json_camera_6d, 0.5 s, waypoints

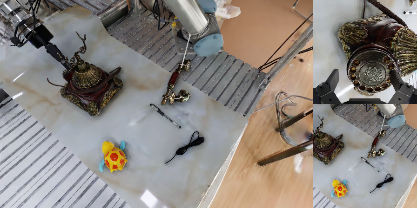R -336 -140 728, 53 70 48, 47 23 -85, 88. Camera 656, 3 -49 -87
{"arm": {"position": [-0.336, -0.140, 0.728], "rotation": [0.707, -0.678, 0.200, 0.465, 0.233, -0.854], "gripper": 0.088}}

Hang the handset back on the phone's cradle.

{"arm": {"position": [-0.344, -0.155, 0.722], "rotation": [0.772, -0.634, 0.053, 0.341, 0.343, -0.875], "gripper": 0.088}}
